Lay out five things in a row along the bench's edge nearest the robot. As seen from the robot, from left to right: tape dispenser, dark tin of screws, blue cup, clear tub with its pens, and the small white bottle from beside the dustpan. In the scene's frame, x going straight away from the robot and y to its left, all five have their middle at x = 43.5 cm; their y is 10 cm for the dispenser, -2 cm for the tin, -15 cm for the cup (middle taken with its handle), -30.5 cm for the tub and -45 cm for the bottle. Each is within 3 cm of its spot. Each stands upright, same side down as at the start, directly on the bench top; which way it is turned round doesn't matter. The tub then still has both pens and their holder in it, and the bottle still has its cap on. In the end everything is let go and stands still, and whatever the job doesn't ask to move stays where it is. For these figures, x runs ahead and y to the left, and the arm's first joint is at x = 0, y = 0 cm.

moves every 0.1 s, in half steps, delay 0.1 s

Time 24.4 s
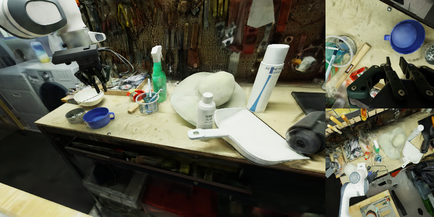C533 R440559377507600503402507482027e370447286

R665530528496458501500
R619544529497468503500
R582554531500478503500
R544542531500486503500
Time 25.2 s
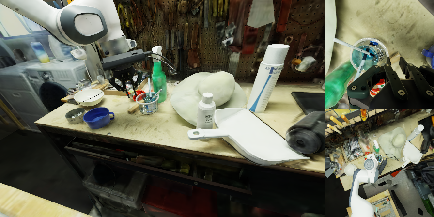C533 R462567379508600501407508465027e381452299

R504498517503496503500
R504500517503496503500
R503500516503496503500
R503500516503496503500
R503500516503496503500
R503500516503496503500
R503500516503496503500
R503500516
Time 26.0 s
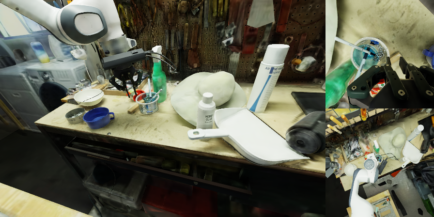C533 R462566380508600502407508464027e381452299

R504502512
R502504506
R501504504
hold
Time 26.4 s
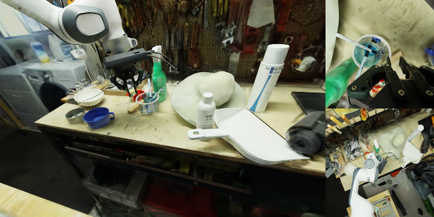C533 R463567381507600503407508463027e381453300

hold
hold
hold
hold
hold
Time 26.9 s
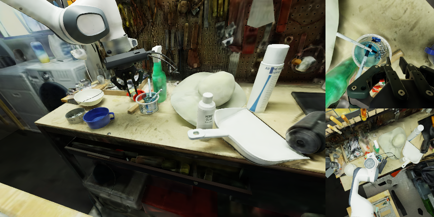C533 R463567381507600503407508463027e381453300

hold
hold
hold
R497498497
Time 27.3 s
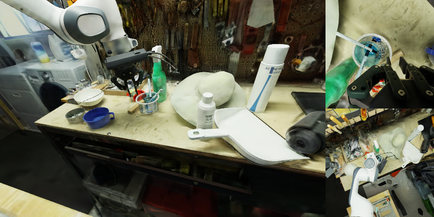C533 R463567381507600503407508463027e382453301

R503520500
R507540502
R509554505
R513560507
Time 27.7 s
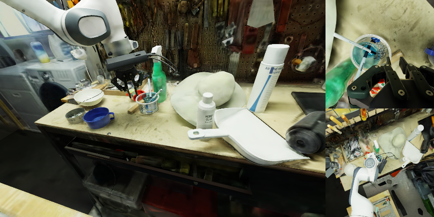C533 R463570381506600502407506463027e382454302

R515556509
R513550507
R512536506
R510538502
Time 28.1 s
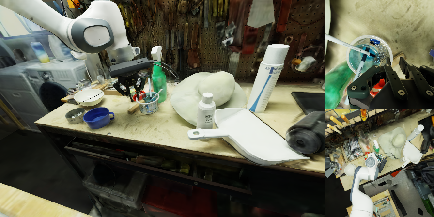C533 R463576382506600502407506463026e384456305

R508526501502500499474
R507512502503500497474
R507504502504500499476
R503504500504500499485
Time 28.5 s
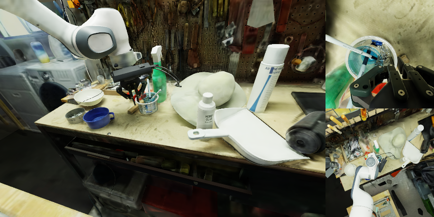C533 R464579382506600501407506463008e385457307

R503504500504500499492
R503504500503500497492
R503506500503500497492
R503506500
R504486499
R506468498
R506456498
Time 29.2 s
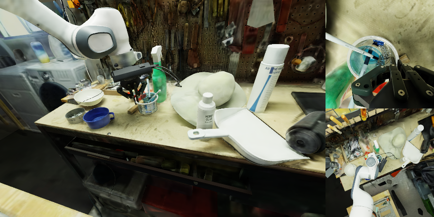C533 R464578382506600502407506463008e385457307

R506444495
R503446495
R501450492
R500462490
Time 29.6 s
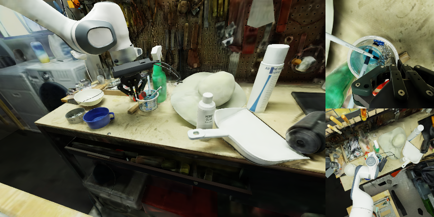C533 R465574383506600502407506463008e385456306

R500472490
R501478489
R501480489
R501480489
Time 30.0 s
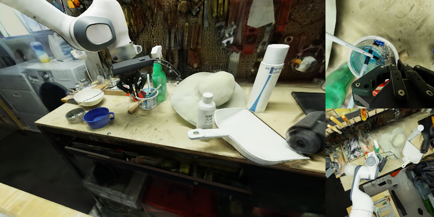C533 R465573383506600503407506463008e384456305

R500480490
R500480490
R500480490
R500484490
R500486490
R500486490
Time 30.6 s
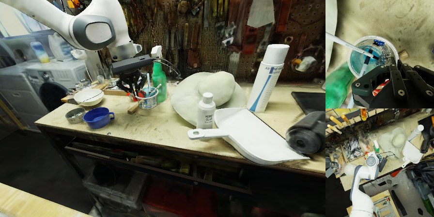C533 R465572383506600503407507463008e384455304

R500486490
R500486490
R500486490
R500486490
R500488490
R496492493
R493498495
R493502498
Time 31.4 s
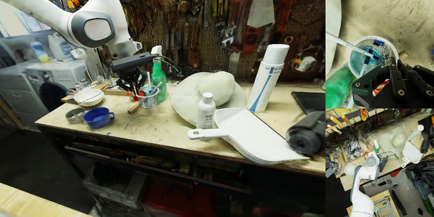C533 R466570382507600503407507463008e384455303

R494504499
R497504500
hold
hold
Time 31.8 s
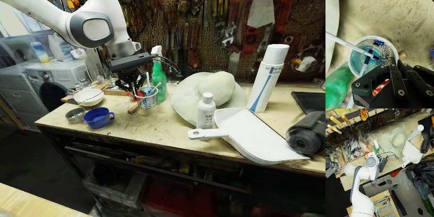C533 R465570381506600502408507462008e383454302

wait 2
R488502482500518500493
R474502462500536500493
R462500441500552500493
R453498430502560499493
R448494424503564497493
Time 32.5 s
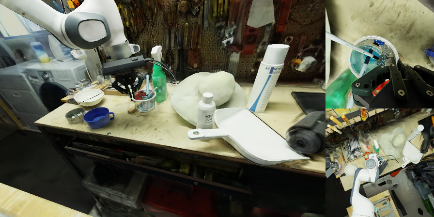C533 R461571375506600500402505482008e381452299

R447494425503566497493
R450508432505560496493
R456522443505554496493
R471534464505538496493
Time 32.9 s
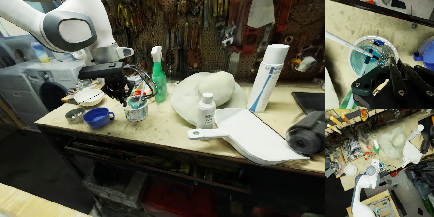C533 R454571364506600498401506512008e377449292

R482540481503522497493
R495536497503512497493
R504532505503506497493
R508530509502504496493
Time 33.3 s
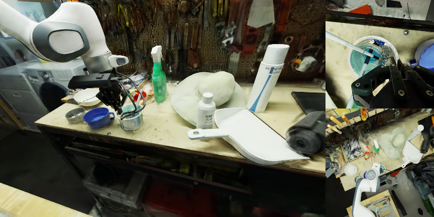C533 R451576360506600498402506520008e376448290

R512534511
R512528511
R512524511
R513522510500504497521
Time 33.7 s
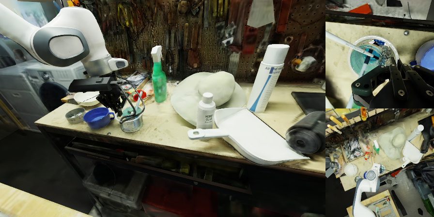C533 R450578360506600499402506520008e376449290

R512522508500504497521
R512520508500504497520
R512516508500504500512
R512514508
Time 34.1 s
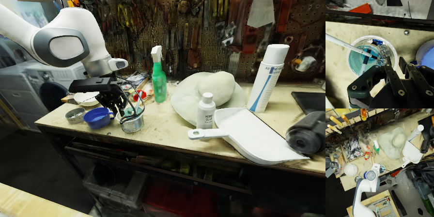C533 R450578361506600499402506520028e376449290

R512512508
R512512508
R512512508
R512512508
R512512508
R512512508
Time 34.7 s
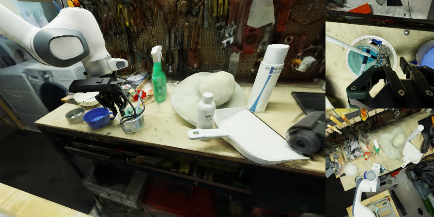C533 R451578360506600499402507521028e376449291

R510510510
R508508509
R506504508
R502502506
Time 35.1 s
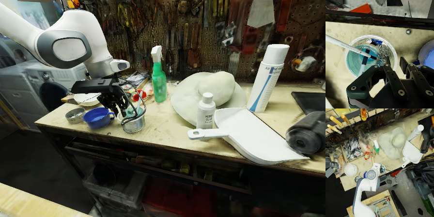C533 R452580361506600498403507522028e377449292

R501500504
R501498504
R501498504
R501498504
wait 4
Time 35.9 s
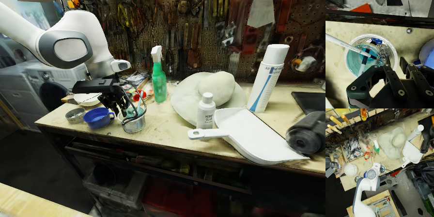C533 R452580361506600499403507522028e377449292

hold
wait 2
R497474500
R494446499
R493406498
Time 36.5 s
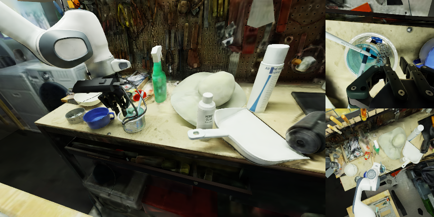C533 R453578362507600499403507522028e377449291

R489370493
R493334488498500501507
R493314482498502501507
R528324467498502501516
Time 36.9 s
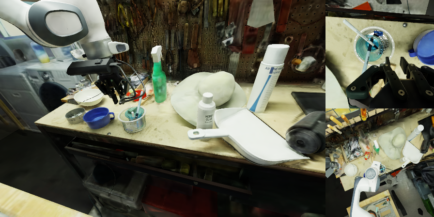C533 R453559364506600501403505523036e373447285

R561342455497502503510
R610398439494502502516
R646446433493500504508
R666484432494500505515
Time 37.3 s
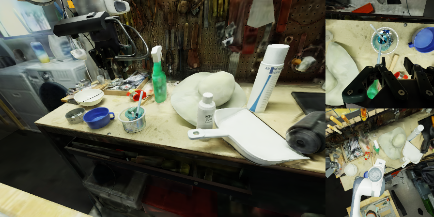C533 R466538358506600502403505525054e373447281

R675506440494500508508
R679512447494500508514
R680512452494498508508
R680508454494498508513
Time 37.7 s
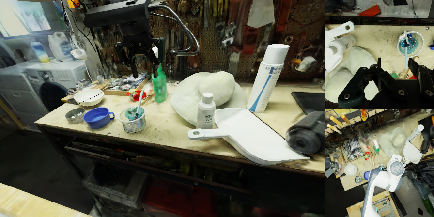C533 R491538348505600502404504528069e384451290

R681506453494498508506
R671510456495498507511
R659518458496498508506
R620530470496498508508
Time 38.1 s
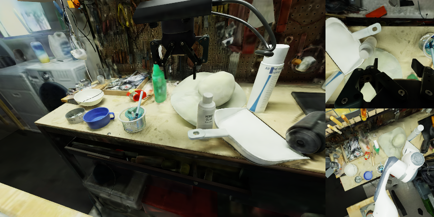C533 R516539341503600502404502529081e399461300

R589538479496496508500
R551530492497496505500
R524514498498496504500
R509500498
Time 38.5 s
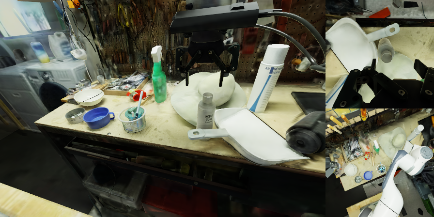C533 R527545339502600499404502529084e409469304

R501492494
R497490490502498506500
R496494488502498506500
R496496488502498506500
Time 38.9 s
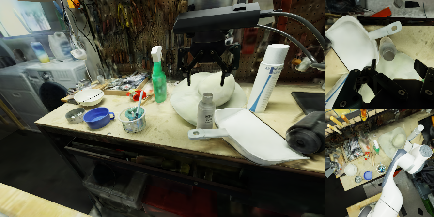C533 R527544340503600499404503528084e410471304

R496498488502498506500
R496498488502498506500
R496498488502498506500
R496498488502498506500
R497498490
R498498494
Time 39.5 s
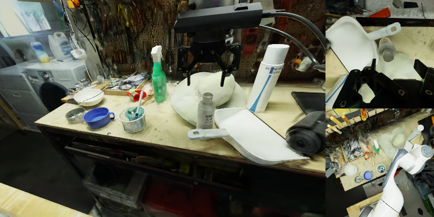C533 R527544339501600500404501528084e410471304

hold
hold
R497500503
hold
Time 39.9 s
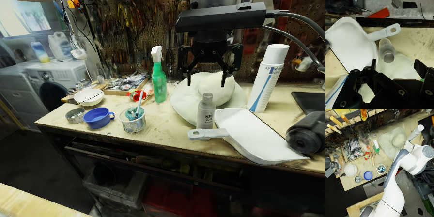C533 R527544339500600501404500527084e411471303

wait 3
R513512497
R526524497
R526544497
R520562499
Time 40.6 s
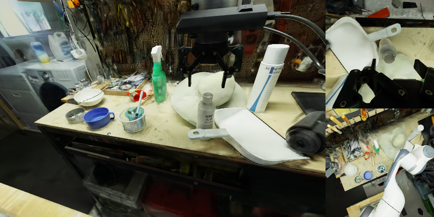C533 R528546338499600501404499528084e412472304

R515576503
R513584507
R509582505
R505578503
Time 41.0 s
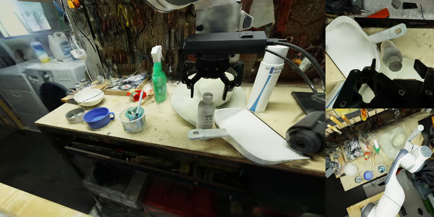C533 R529557338498600500404498528084e415476305

R503554500502500496494
R503530500502500496494
R501512502502500496489
R501504502502500496494
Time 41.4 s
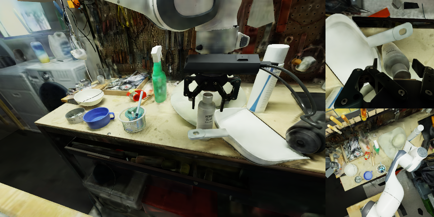C533 R530564338498600499404498528077e416478306

R501502502502500496489
R501502502502500496494
R501504502502500496460
R501504502502500496460
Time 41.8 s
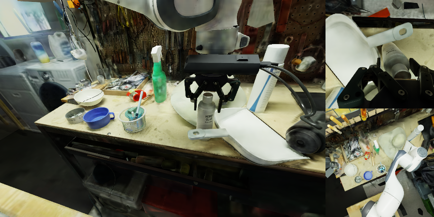C533 R530564338498600499404498528063e416478306

R501504502502500496462
R501504502502500496471
R501504502502500496473
R498504501502500496473
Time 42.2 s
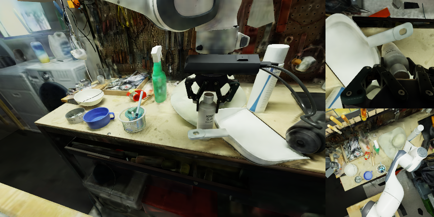C533 R530564338499600499404499528052e416477306

R491484505503500497473
R482462507
R476448509
R474436509
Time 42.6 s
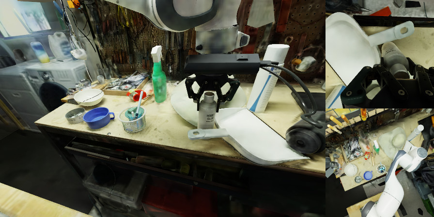C533 R531562339500600500404500527052e415476305

R471442506
R470454501
R472470497
R475482495495502504490
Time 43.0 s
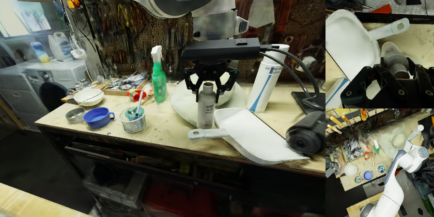C533 R529556341501600502404501527052e413474305

R478486492495502504490
R479488494495502504490
R481486492495502504490
R481486492494502502490
